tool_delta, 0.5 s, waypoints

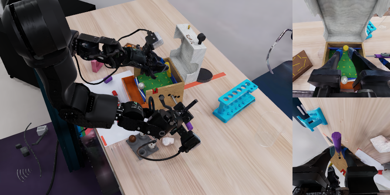R 115 713 591, 40 64 66, -69 68 -24, 16. L 64 640 745, 81 51 28, 33 1 -95, 14. Camera 771, 0 73 69, 100 0 0

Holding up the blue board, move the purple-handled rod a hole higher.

R482501510500499500484 L500500500500500500486
